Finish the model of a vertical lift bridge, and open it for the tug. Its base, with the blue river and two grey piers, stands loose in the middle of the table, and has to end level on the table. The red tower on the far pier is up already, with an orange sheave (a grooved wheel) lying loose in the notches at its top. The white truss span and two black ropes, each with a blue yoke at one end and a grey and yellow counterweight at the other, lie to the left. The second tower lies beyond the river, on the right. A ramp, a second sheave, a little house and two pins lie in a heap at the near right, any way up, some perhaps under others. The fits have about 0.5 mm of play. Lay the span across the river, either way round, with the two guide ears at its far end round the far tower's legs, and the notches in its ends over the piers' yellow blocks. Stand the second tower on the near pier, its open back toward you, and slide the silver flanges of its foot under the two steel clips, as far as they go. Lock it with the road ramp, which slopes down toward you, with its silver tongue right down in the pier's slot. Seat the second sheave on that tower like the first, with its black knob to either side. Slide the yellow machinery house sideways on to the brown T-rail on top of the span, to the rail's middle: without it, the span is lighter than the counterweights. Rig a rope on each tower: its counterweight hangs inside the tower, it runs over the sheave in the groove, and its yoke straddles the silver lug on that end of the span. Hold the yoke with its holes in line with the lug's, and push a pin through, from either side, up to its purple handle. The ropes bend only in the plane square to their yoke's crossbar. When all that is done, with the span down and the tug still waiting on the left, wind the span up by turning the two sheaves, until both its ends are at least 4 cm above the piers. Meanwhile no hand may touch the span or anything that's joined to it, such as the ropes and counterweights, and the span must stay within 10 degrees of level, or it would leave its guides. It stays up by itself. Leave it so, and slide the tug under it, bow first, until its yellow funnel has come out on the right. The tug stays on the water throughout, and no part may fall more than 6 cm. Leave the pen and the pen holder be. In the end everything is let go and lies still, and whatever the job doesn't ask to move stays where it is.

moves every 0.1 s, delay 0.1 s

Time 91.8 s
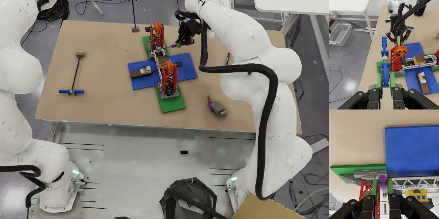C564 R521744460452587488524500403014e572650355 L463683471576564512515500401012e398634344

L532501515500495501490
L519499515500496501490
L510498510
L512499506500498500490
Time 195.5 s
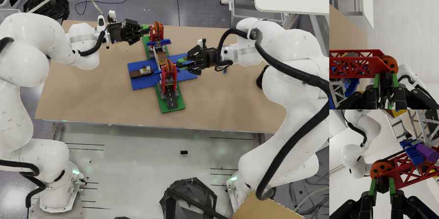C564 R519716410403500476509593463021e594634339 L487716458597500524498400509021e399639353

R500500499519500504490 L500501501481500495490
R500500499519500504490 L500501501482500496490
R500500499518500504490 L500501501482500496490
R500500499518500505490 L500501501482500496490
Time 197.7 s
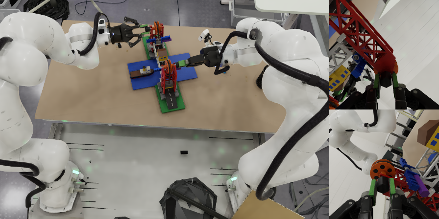C564 R518715410403500476489590542021e594634339 L487716458597500524481440578021e398639354

R500500500500500500512 L500501500500500500512
R500500500501500500505 L500500500500500500506
hold
hold
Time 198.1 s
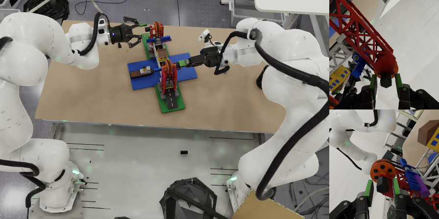C564 R518716410403500476489590542033e594634339 L487716458597500524481440578033e398639354

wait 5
R510500502 L492500498
R520500505 L485500496
R531498507 L475500493
R534497508 L472500492
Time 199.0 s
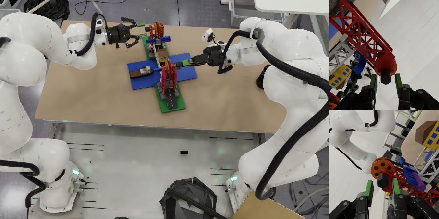C564 R524715411403500476490590543033e596635339 L483716457597500524481440578033e397638353

R530496507 L483500495522500506468
R527493507 L495500498545500512468
R514495503 L504500500550500513470
R505498501 L501501501531500508480
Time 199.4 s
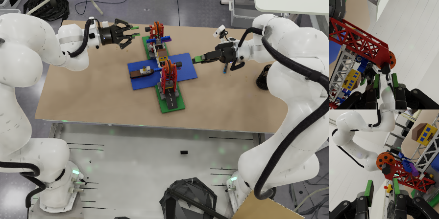C564 R535713414403500476490590543033e598635340 L477716456597501523489412547016e395637351

R498502499 L499500501533500508489
L500500500547500511500
L501501500551500512500
L500501500532499507500
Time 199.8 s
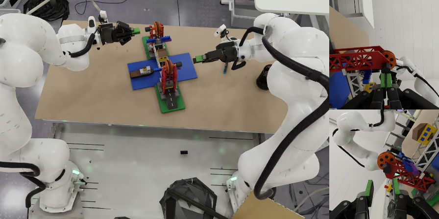C564 R535713414403500476490590542033e599635340 L477716456597501523504401489000e396637351

L500500501533499508500
L500500501547500512500
L500500501550500512500
L500501500531500507500
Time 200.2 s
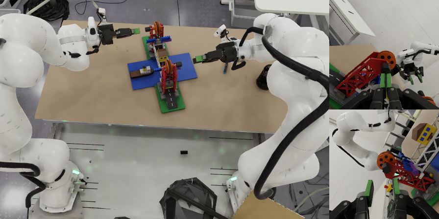C564 R535713414403500476490590543033e599635341 L477715456597501524517426435000e396637350

L500501500533500508500
L495511491526501511500
L490522481513502512500
L487524477506502511500
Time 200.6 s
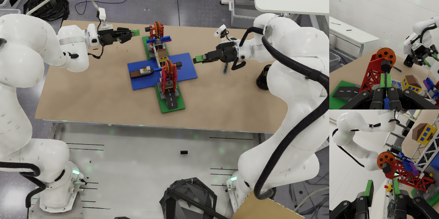C564 R536713414403500476489590543033e599635341 L476719453597505523523460411000e396637350

L487521479505502511500
L488524479505502512500
L488524479505502511500
L488523478506502510500
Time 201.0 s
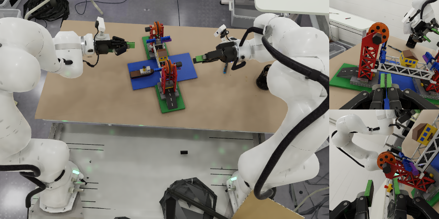C564 R536713414403500476489590543033e599635341 L471729444596519521526471408000e396634345

L487525478506503511500
L487524477505502511500
L487524477505502511500
L488523478506502511500
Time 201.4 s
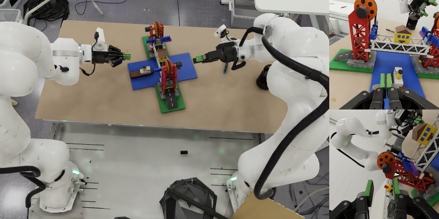C564 R536713414403500476489590543033e599635341 L465739435593532519526482405000e396632341

L489520481505502509500
L491515486503501507500
L493513489503501506500
L495510491503501506500
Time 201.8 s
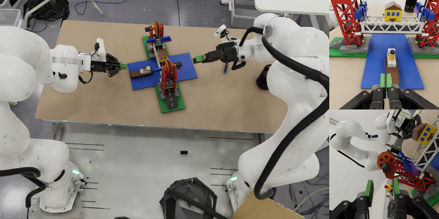C564 R536713414403500476489590543033e599635341 L461747428589542519525491404000e396631337

L496508492503501505500
L496506494502501504500
L497505495502501503500
L497505495502501503500
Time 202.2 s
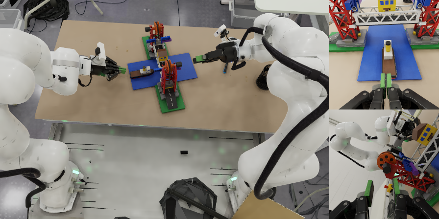C564 R536713414403500476489590543033e599635341 L459750425586546520524496403000e397630335

L497505495502500504500
L497505495501500504500
L499504496501500503500
L500502498
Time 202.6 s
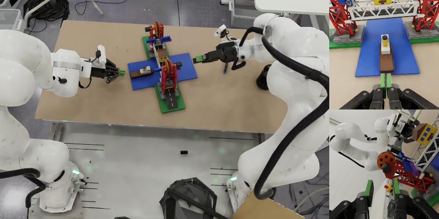C564 R536713414403500476489590543033e599635341 L458753423584550520524499403000e397630334

hold
hold
hold
hold
hold
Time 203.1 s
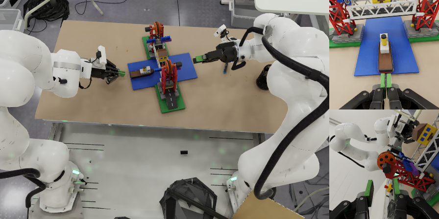C564 R536713414403500476489590543033e599635341 L458753423584551520524500403000e397630334

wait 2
L507508502
L514516504
L517515505
L514506506
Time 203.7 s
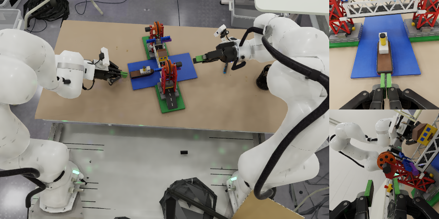C564 R536713414403500476489590543033e599635341 L462757423584551520524500403000e398631337

L515498506
L520500505
L526502507
L528502508
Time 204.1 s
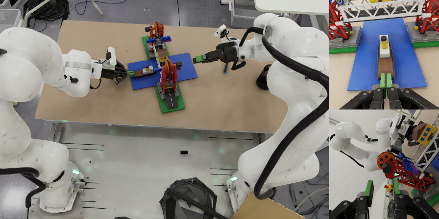C564 R536713414403500476489590543033e599635341 L469757425584551520523500403000e400632340

L528501509
L528501508
L528501508
L529501508
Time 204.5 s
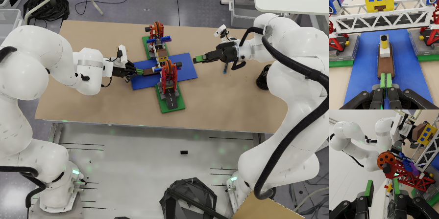C564 R536713414403500476489590543033e599635341 L480757428584551520523500403000e404634344

L529501509
L528502509
L528501509
L528501509
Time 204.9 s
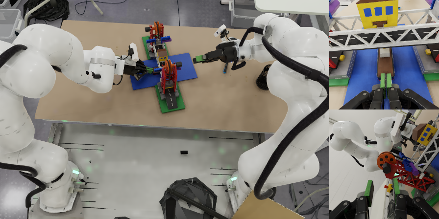C564 R536713414403500476489590543033e599635341 L492757431584551520523500403000e407637348

L522501507
L516502506
L496497500
L481492496
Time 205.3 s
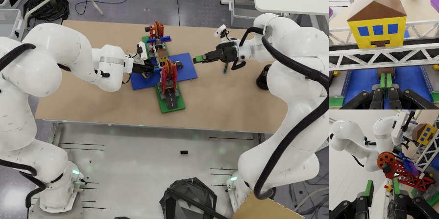C564 R536713414403500476489590543033e599635341 L499757433584551520524500403000e410639350

L472488493500499499540
L477488492500500499540
L484492494500501500540
L492496497499501500538
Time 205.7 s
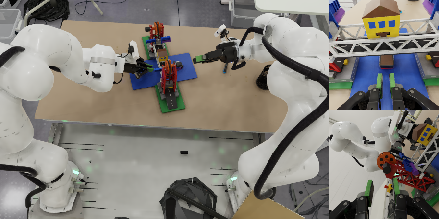C564 R536713414403500476489590543033e599635341 L490753431584550522525501403016e406635345

L492496498499500499530
L492496497499500500521
L490495497500501500512
L492494498
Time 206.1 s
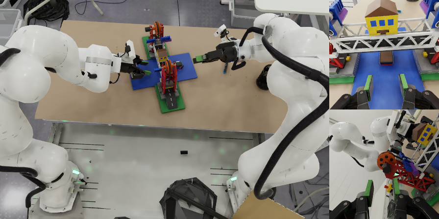C564 R536713414403500476489590543033e599635341 L487751430584551522525500403049e405634342

L493497498
L493497498
L493496497
L494497498
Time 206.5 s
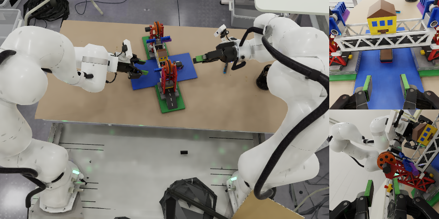C564 R536713414403500476489590543033e599635341 L484750430584550521524500403050e404633340

L497499498
hold
hold
hold
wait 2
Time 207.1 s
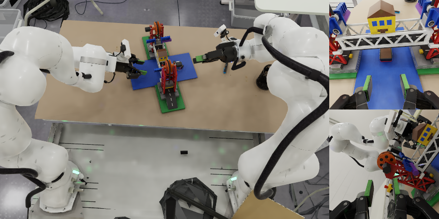C564 R536713414403500476489590543033e599635341 L483749429584550521524500403050e403632339

hold
hold
hold
hold
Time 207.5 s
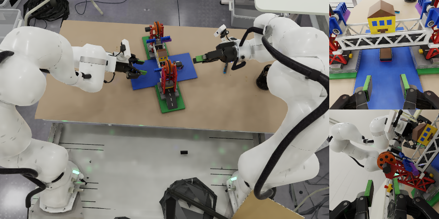C564 R536713414403500476489590543033e599635341 L483749429584550521524500403050e403632339

hold
hold
hold
hold
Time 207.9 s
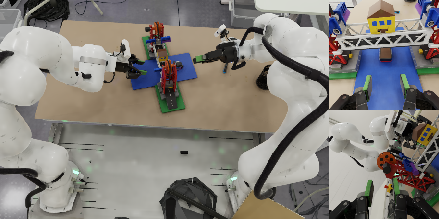C564 R536713414403500476489590543033e599635341 L483749429584550521524500403050e403632339

done
